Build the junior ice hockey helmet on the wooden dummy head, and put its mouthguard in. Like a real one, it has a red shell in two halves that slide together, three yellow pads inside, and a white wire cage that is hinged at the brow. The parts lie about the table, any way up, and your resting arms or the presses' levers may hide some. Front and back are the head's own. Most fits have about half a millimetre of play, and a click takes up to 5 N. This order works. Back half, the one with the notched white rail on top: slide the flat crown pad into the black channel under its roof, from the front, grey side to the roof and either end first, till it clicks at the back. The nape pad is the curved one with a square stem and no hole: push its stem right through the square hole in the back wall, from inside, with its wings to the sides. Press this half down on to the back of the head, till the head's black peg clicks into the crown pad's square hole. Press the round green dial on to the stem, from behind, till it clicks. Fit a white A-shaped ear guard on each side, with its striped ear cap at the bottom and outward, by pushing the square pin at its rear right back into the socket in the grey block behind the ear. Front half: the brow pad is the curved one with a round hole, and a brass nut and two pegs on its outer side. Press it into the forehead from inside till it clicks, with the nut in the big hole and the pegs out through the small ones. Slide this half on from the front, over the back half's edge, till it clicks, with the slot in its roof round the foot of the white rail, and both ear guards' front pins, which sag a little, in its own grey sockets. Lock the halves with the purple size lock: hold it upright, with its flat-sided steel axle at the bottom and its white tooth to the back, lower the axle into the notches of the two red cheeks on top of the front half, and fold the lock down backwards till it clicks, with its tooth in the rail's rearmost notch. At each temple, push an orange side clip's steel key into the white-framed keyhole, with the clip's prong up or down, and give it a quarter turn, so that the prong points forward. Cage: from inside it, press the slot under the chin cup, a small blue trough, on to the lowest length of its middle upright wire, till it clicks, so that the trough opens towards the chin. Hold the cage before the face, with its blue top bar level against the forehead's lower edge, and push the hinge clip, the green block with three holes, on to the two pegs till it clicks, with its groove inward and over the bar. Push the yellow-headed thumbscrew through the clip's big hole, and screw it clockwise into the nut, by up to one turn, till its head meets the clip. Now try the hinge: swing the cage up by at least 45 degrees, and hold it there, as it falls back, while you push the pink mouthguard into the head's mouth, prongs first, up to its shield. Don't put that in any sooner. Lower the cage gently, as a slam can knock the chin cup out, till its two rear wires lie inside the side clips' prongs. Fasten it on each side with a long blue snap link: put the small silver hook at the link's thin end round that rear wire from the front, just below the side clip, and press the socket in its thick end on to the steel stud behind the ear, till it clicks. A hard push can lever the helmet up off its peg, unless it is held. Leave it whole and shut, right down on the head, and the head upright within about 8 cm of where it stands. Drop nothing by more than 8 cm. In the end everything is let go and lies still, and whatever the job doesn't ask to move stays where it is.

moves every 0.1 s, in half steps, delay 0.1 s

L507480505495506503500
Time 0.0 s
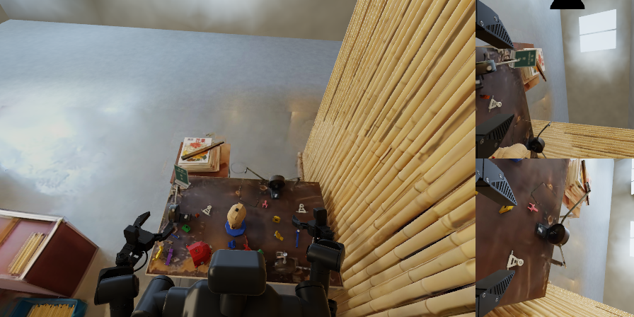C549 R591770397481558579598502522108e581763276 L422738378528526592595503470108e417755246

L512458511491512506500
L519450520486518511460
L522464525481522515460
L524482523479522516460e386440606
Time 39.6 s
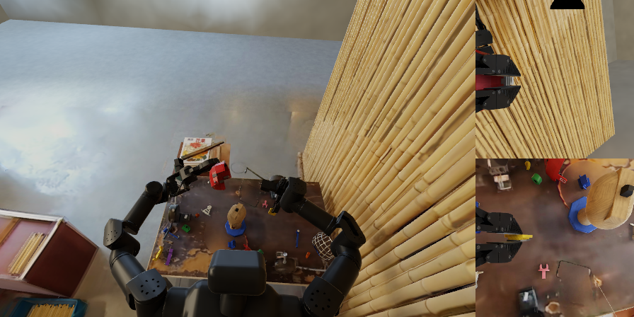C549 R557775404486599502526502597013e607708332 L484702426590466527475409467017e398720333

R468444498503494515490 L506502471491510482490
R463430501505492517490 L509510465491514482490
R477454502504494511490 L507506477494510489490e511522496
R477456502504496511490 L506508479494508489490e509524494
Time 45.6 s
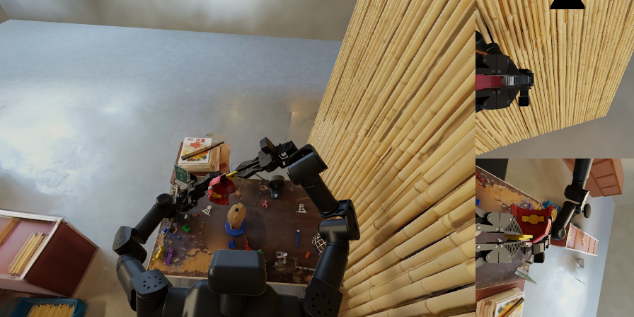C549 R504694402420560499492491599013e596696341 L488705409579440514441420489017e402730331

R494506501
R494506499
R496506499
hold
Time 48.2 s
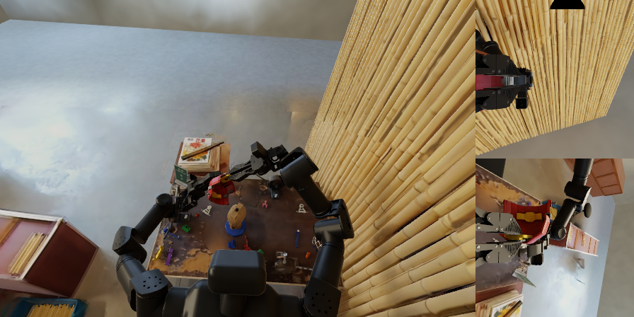C549 R496700402420560499492491599013e593700343 L488705410579440514441420489017e402730331

R494504499
R496504499
R496504499
R496504501
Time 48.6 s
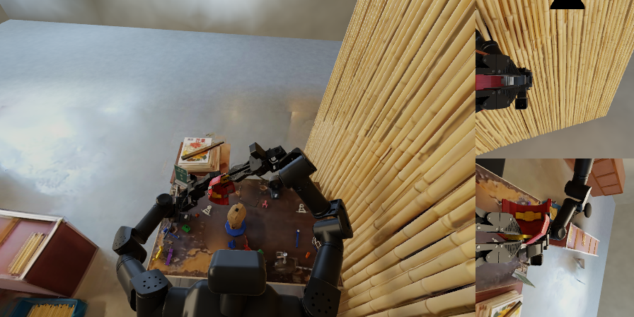C549 R495701402420560499493491599013e592700343 L488705409579440514441420489017e402730331

R496502501
R496502499
R496502499
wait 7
R494504499
R492506500
R494506501
R494504499 L503500496
R496504499 L503500496
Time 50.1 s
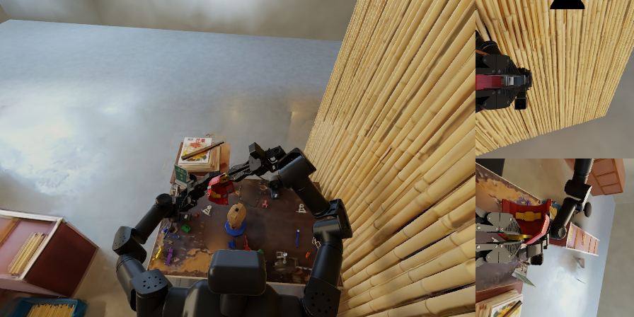C549 R494701402420560500493491599013e592701343 L487705410579440515441420488017e402730331

R496504499 L503500496
R496504499 L505498497
R496504499 L505498497
R496504499 L505498497
R496504499 L505498497
R498502500500500500514 L505498497
R502500500500502500508 L505498497
R502500500500502500506 L505498497
L503498496
R508494500
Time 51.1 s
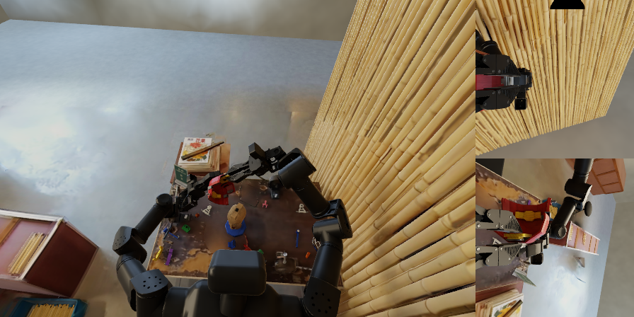C549 R494701402420560500494491599020e592700343 L488705410579440514441420489017e402730331

R516488501
R524480501
R530474502 L497502504
R545462501 L498502502
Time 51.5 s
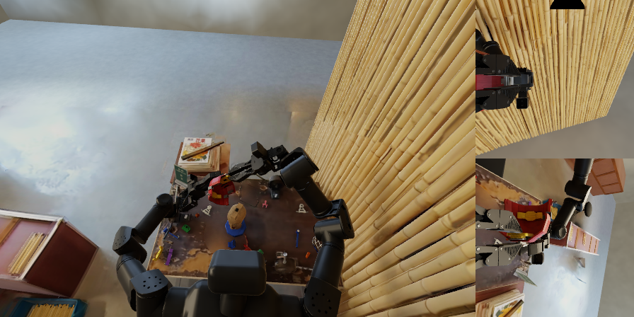C549 R497699402420560500493491599020e593699342 L488705409579440514441420489017e402730331

R557454501
R540466504
R516484503
R502496498
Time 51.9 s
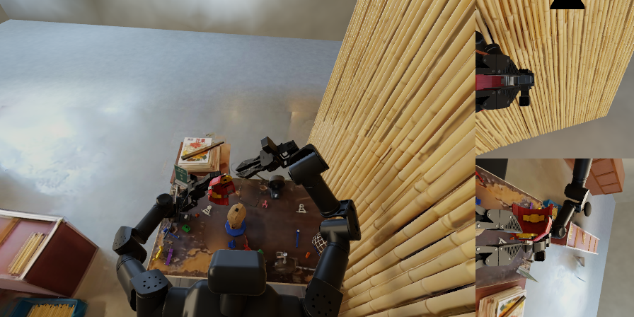C549 R505693402420560501494491599020e597696341 L488705409579440514441420489017e402730331

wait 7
R492490498508494500500 L505502497507496503490
R482482497517490497500 L511506494517492509490
R471474494525484495510 L517508485524492513490
R464470487532480494510 L518506481530490516490
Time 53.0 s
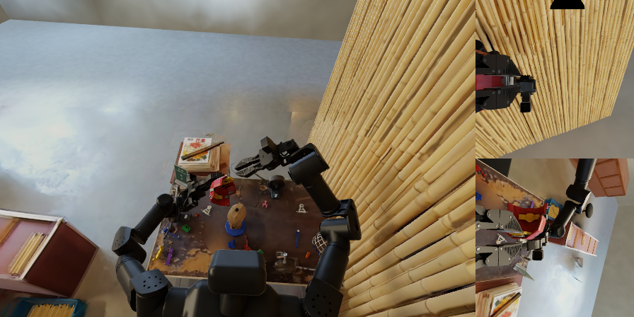C549 R504690402420560501489483598021e597695341 L489706408581443512446419480017e401730330

R463468483534480492508 L517504477534490515490
R463470481534478492500 L516500472536492513490
R462472476534478492500 L514498468537494511490
R462476474532478492500 L513494466537496511490
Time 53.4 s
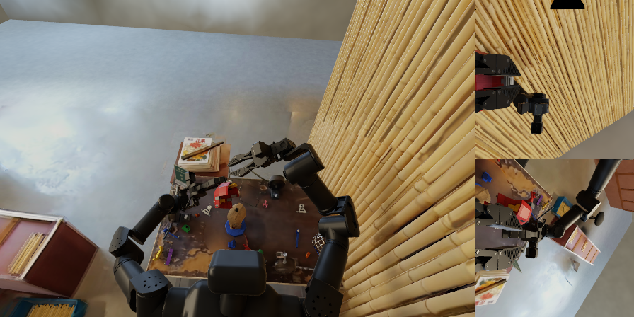C549 R497683399423563505473461588030e594692343 L493707403586450505457421456017e399730329

R463478470533476490500 L512494462537498509490
R465482469533476490500 L512492460537498509490
R466484467530476492500 L511492455537500507490
R466486465530476492500 L510492451538502505490e496508491
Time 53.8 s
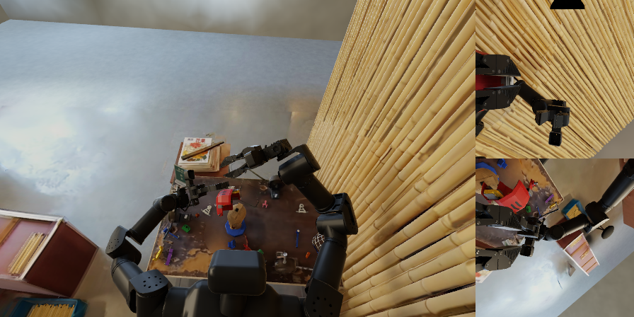C549 R490678393426566507457444571030e592689344 L495707396590457494463433435017e397729328

R468490463531476490500 L510496449540502506490e496508489
R471494460531476488500 L506492448538504503490
R474498458529474487500 L505496444538506505490
R474500458529474489500 L505498442538506505490
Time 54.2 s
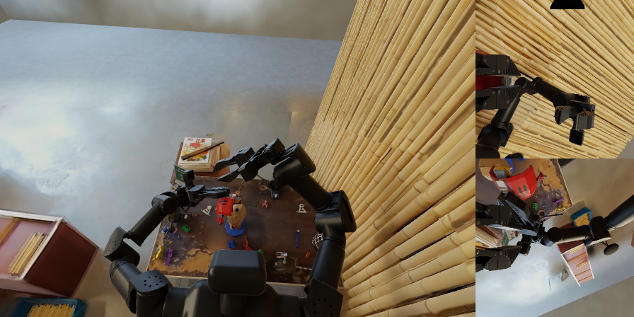C549 R484676386429570510442434549030e590687345 L497706385591464480464452420017e396729326

R475502459529474489500e498478500 L506500438538508503490
R480506455527474487500e500474498 L504502436536510503490
R486510458527474487500 L502506435536512503490
R488514459527474487500 L500508435538512503490e498508491
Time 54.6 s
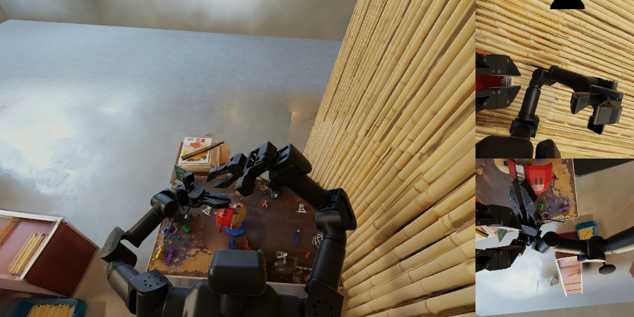C549 R480676377433573511430432523030e589683345 L497707372590474466459475412017e394728324

R488518457525472485500 L498510435536512501490e498510489
R490518455525472485500 L495508434535514501490
R494522458525472485500e501472496 L493516433536514503490
R498524459525472485500e505468493 L492518435536516503490
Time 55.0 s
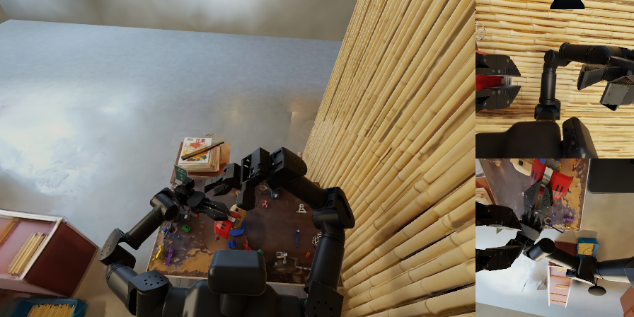C549 R478679368438578512422438495030e587681345 L496709358587487452451497413017e393729323

R505526462524474482500 L495512462520510500490
R508530461524472482500 L500504488
R509532463524472482500
R513534464522472482500e505470493
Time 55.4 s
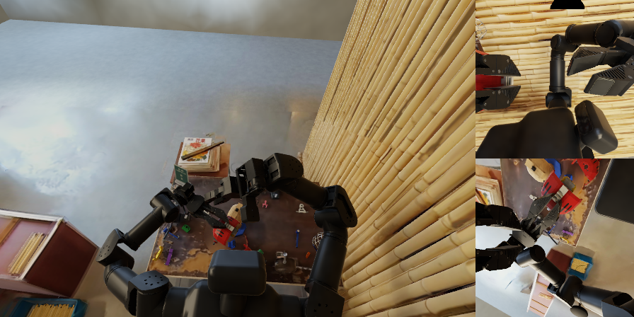C549 R480685360445582514418451470030e587677344 L496711352584494446446508416017e392729322

R517536467520470481500e508464489
R526536472520472479500
R528536473520472479500
R530536473518472479500e504470489
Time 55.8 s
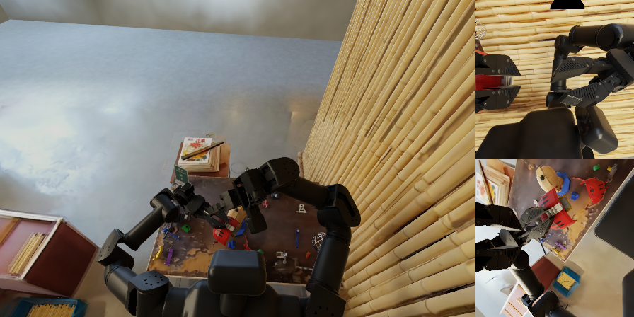C549 R484691354453587517422468446030e588672343 L496711352584494446446508416017e392729322

R534538474519472477500e507462485
R542536482519472477500
R542534484516474479500
R537528489512480482500e507468485
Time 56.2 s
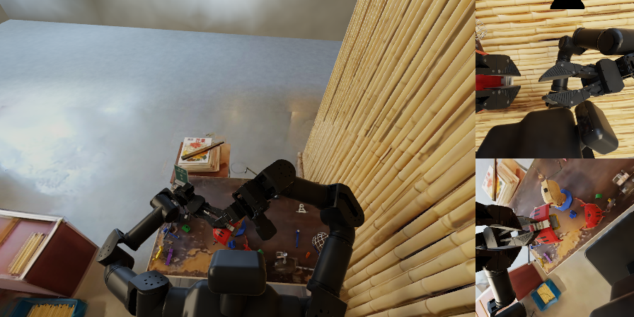C549 R492698349463591520432488428030e588667341 L496711352584494446446508416017e392729322

R531524490509482483500e508460481
R527516497509488485500
R521514496506490489500
R517512495503492493500
